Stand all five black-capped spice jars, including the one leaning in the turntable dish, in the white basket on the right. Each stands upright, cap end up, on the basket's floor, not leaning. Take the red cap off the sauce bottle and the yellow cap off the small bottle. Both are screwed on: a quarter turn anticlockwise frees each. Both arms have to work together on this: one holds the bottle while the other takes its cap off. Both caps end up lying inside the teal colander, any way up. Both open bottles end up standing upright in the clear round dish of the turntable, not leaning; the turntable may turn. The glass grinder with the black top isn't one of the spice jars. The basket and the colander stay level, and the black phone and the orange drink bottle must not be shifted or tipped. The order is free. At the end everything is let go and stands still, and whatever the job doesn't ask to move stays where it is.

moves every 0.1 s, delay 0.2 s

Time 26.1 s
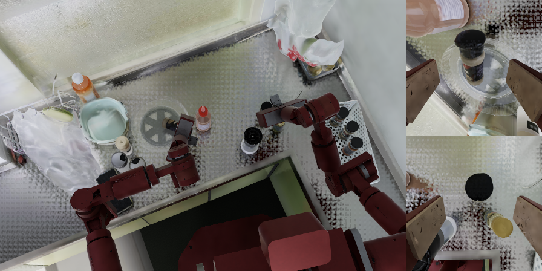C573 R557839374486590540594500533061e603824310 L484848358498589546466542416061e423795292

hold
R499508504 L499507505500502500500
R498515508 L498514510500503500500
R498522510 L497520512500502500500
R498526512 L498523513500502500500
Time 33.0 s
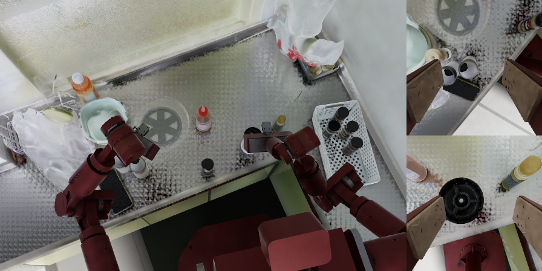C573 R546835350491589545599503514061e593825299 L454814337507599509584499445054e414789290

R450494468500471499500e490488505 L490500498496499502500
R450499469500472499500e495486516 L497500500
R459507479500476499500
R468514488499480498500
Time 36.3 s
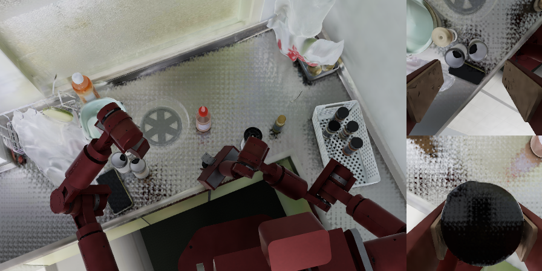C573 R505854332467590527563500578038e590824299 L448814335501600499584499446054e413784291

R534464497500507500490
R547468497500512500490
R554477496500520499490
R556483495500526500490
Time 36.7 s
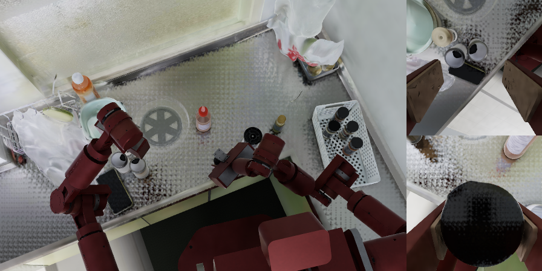C573 R517839331469590529569500573038e591822303 L448814335501600499584499446054e413784291

R558487497500527500490
R560489498500528500490
R559490501500528500490
R533495502500516499490e502503497 Le500501500
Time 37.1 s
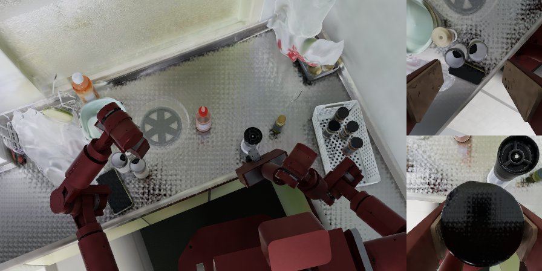C573 R542831329482590539591501541038e594824303 L448814335501600499584499446054e413784291

R507499501501503500490e495504489 Le500501500
Re495503489 Le499500499
R525495501500513500490
R525495501500513500490e501500501 Le500501500
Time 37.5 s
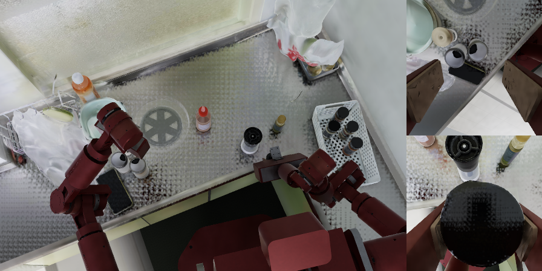C573 R554830330490590542597500523038e596826302 L448814335501600499584499446054e413784291

R507499501500503500490e497502494 Le500501500
Re496502491 Le499501499
Re495502490 Le499500499
R525496504500513500490
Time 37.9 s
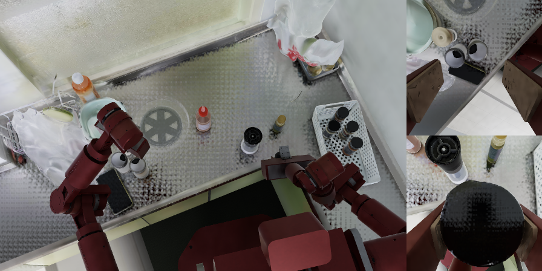C573 R560828330495590543599500512038e595826300 L448814335501600499584499446054e413784291

R551492508500525500490
R559491513500528500490
R559493513499530501490
R558495515499529500490
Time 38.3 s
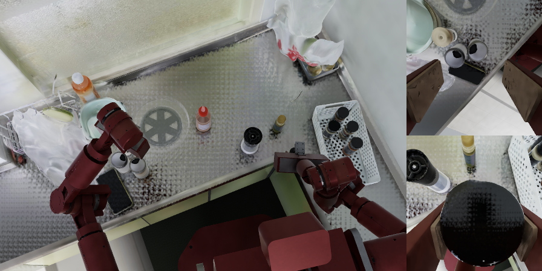C573 R574826333505590543599500489038e595827299 L448814335501600499584499446054e413784291

R557498517499529500490
R556507518499529499490e510504503
R554516516499529499490e510509494
R540533511499528499490
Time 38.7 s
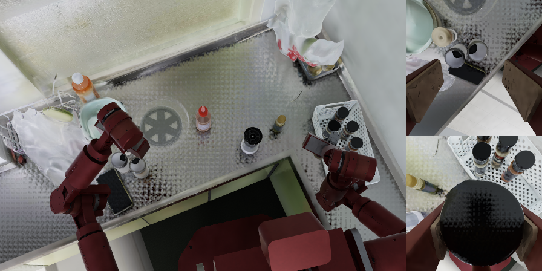C573 R598824341522590537585501448038e596827299 L448814335501600499584499446054e413784291

R528546507499526499490
R517548501498516499490
R509544498499507499490
R505536497e518516480
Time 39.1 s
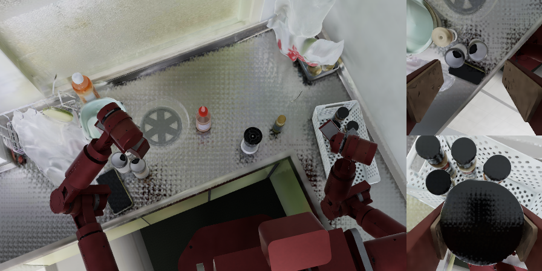C573 R613838346534590526558502418038e601833293 L448814335501600499584499446054e413784291

R503527497e519513490
R503519498
R503514498
R502507498
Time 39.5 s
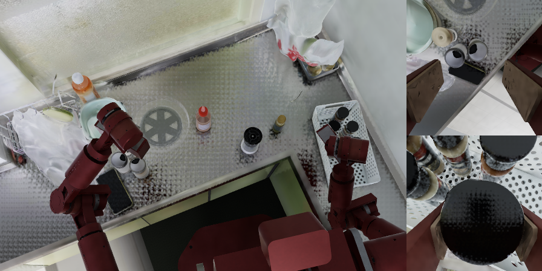C573 R614852346535590524554502416038e607839285 L448814335501600499584499446054e413784291

R502502498e505502502
R502501498e505501503
R503501498
R503501498
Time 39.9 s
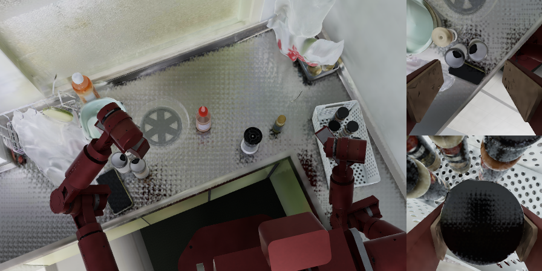C573 R614855346535590524554501416038e609840284 L448814335501600499584499446054e413784291

R502501498
hold
hold
hold
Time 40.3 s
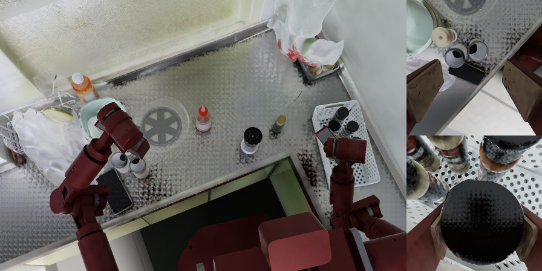C573 R615855346536590524554501416038e609840284 L448814335501600499584499446054e413784291

R501500500500500500515
R500500500500500500515
R500500500500500500509
hold
hold
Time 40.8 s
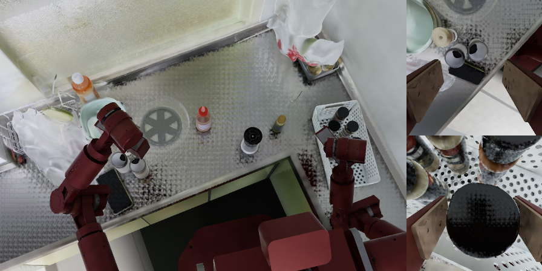C573 R615855346536590524554501416054e609840284 L448814335501600499584499446054e413784291

hold
R496490497
R492479495
R489472495501505506500
R487468495502510512500
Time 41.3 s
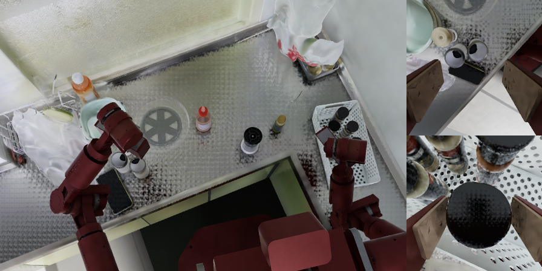C573 R614852345536590523554500416053e608839286 L448814335501600499584499446054e413784291

R485472500503514517500
R483477504504518521500
R479486507504519522500
R475493510504518522500
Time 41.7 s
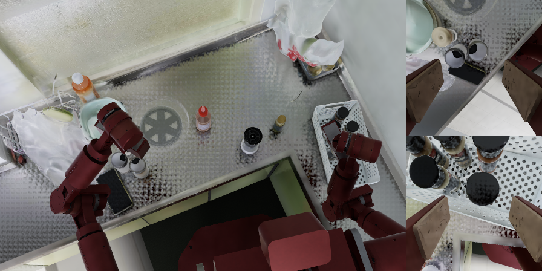C573 R609840343521595521537512408053e600832293 L448814335501600499584499446054e413784291

R474499511504518522500
R474503511504518522500e491497489
R475505512504518521500e496502487
R475506513504518522500
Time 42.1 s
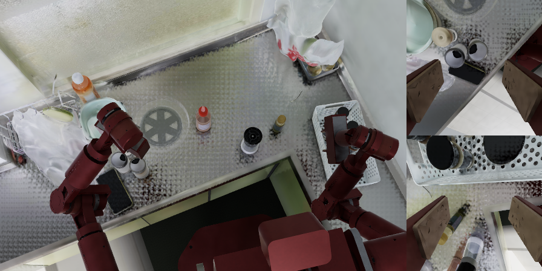C573 R598838348495597525502526403053e592827291 L448814335501600499584499446054e413784291

R474505513504518522500
R474506512504518522500e508513478
R476509512504518522500e512517471
R478512511504518521500
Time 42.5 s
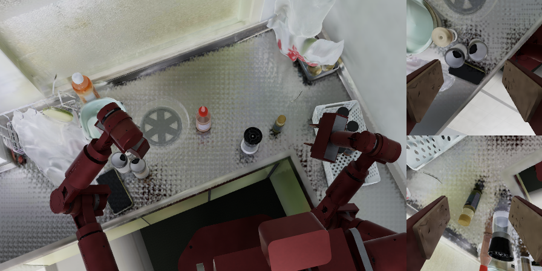C573 R586840354472589536466526410053e590828283 L448814335501600499584499446054e413784291

R481516510503518521500
R485519509503518521500e515514453
R490520506503515518500e516511455
R494518504503512515500
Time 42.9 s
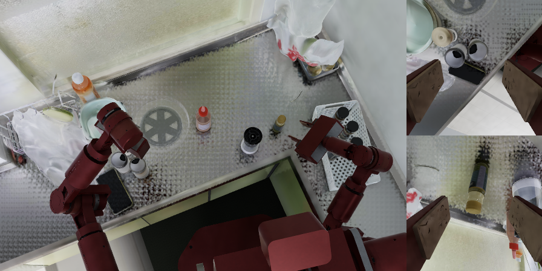C573 R577845359457574551435514425053e594834267 L448814335501600499584499446054e413784291

R496512503502509511500
R498509501501507507500e515507483
R499505501500504503500e515508492
R500503499
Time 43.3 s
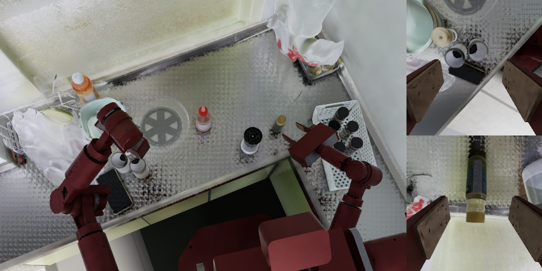C573 R574851361452562562422501438053e598836253 L448814335501600499584499446054e413784291

hold
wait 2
R496506505
R492512511
R489516515e517510510
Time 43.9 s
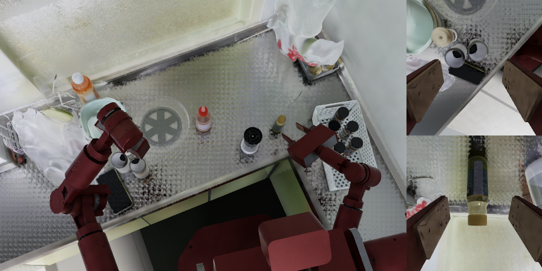C573 R574853361453562563420500440053e601838251 L448814335501600499584499446054e413784291

R488518516e522513512
R490518516
R489517515
R492513512e515507510
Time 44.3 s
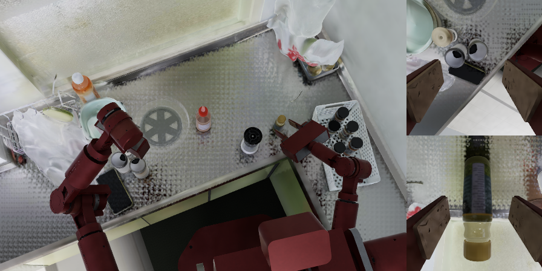C573 R569860367453562562420500440053e606841255 L448814335501600499584499446054e413784291

R494508508e521510510
R498505505501499500460
R501501501501499500460
R501500500500500500469
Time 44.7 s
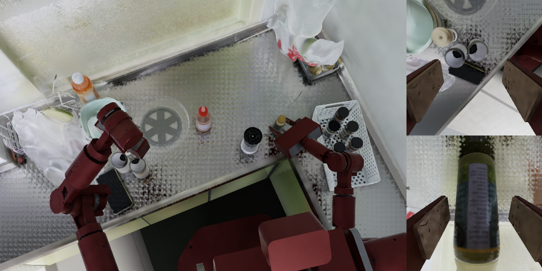C573 R566865372452562562420500439042e611843259 L448814335501600499584499446054e413784291

R500500500500500500469
R500500500500500500469
hold
hold
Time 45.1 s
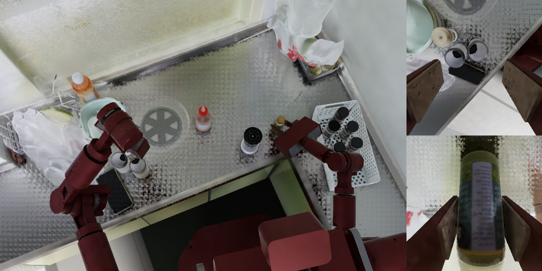C573 R566865372452561562421500439032e611843260 L448814335501600499584499446054e413784292

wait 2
R499488500 L509495501500506500500
R498476500 L517490503500511500500
R489463502501497500490e502501523 L531497505501516500500
R481457501500494500490e502500533 L541507507501519500500
R466460501500492499490 L550509507500522500500
R451464501501492500490 L556509506500525500500
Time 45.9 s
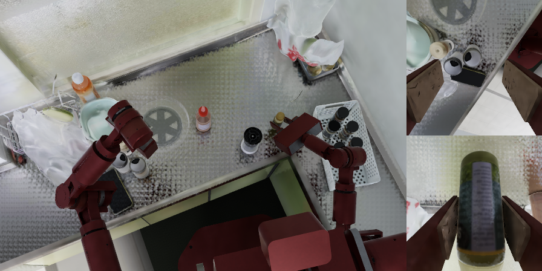C573 R563854372450562561423499437032e610843265 L457812337500600500573500431054e419781295

R443472498501492501490 L556506506500525500500
R440479495500491500490e481487522 L557503506500525500500
R441488486500491500490e486491514 L547506509500521500500
R442493480501491500490 L536511511500517500500
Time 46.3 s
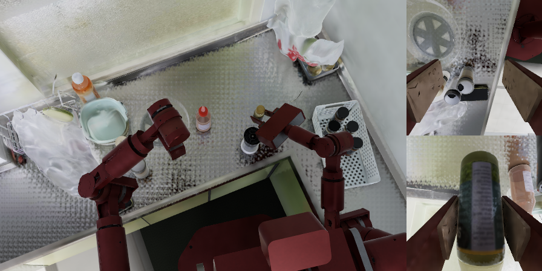C573 R542840371443562555431500428032e601838276 L480816339501600500543499409054e433780300

R446502472500492500490 L525511509500512500500
R450508465500492500490 L517509507500508500500
R453514463500492500490e496501487 L509504504500504500500
R455518463500492500490e499502489 L502501501e498493501
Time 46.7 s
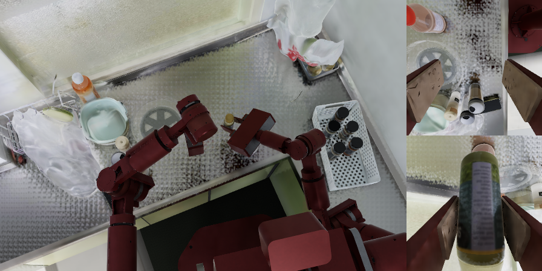C573 R518839361436561547441500419032e595835277 L494820343501600499520499402054e444778303

R460519472500492500490 Le495492501
R465518483500494500490
R474515492500496500490
R481510497500497500490
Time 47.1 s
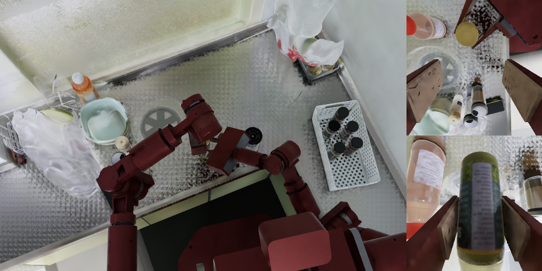C573 R499847347432562539450500413032e593834272 L496821344500600499518499402054e445776303

R491505499
R498500500
hold
hold
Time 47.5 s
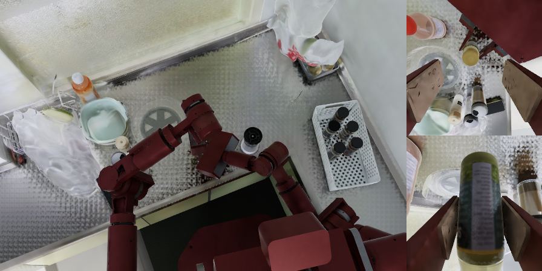C573 R493851346431562537454500411032e592833274 L496821344500600499518499402054e445776303

L498511501
L496523503
L497530502
L499533501
L499527500
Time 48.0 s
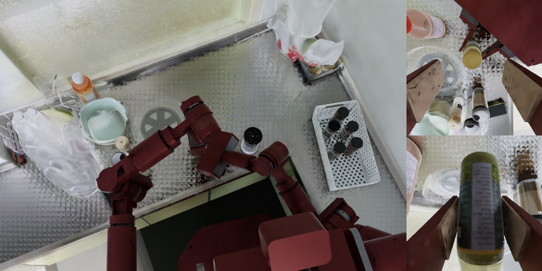C573 R493851346431562537454500411032e592833274 L495827345501600500518500402053e444779303

L500520499
L500511500500500500460
L500502500500500500460
L500500500500500500472
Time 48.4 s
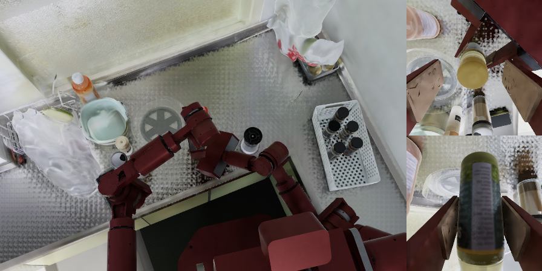C573 R493851346431562537454500411032e592833274 L495837345501600500518499402041e444785301

L500500500500500500474
L500500500500500500474
L500500500500500500474
hold
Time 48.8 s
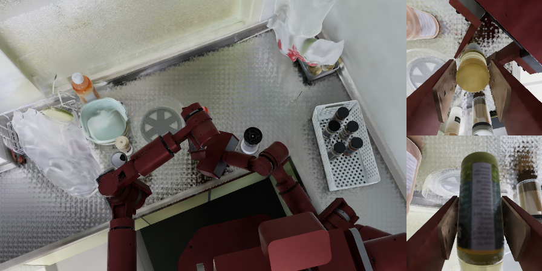C573 R493851346431562536454500411032e592833274 L495837345501600500518499402027e444786301

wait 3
L500500500500490500490
L500500500500480500490
L500500500500468500490
L500500500500458500490
L500500500500453500490
L500500500500450500490
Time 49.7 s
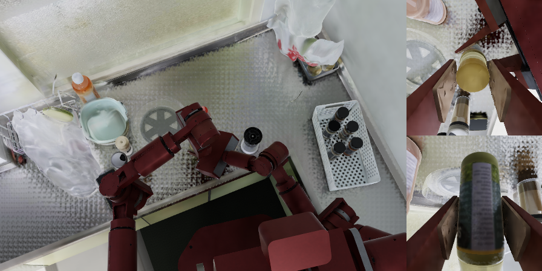C573 R493851346430562537454500411032e592833274 L495837345501600500555500416027e444787301

L500499500500450500490
L500498500500451500490e502500500
L500498499500451500490e501499501
L500498499500452500490
